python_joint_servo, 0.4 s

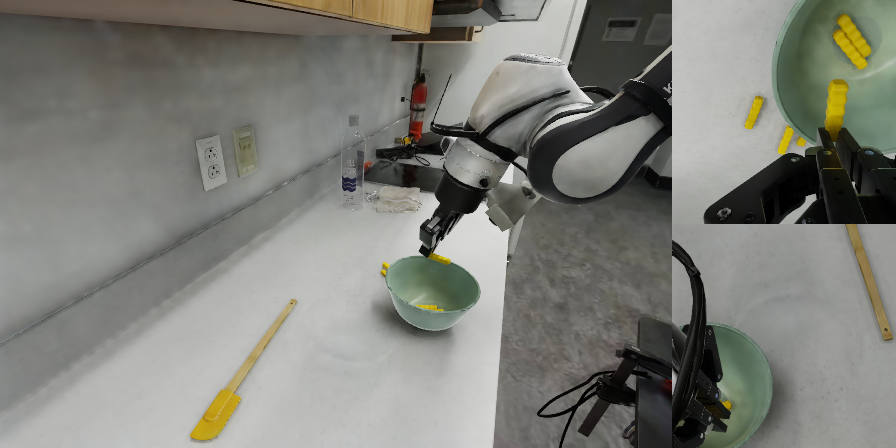R joints -36 10 35 -138 -22 163 22, 567 13 122, 29 -1 -96, 6 100 0, 9. Camera 362 540 456, 56 -68 -47, -77 -64 1
arm.servo_j([-0.624, 0.178, 0.613, -2.413, -0.381, 2.851, 0.379])
arm.gripper.move(0.009)

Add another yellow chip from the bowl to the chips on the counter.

arm.servo_j([-0.580, 0.261, 0.539, -2.281, -0.428, 2.766, 0.475])
arm.gripper.move(0.000)
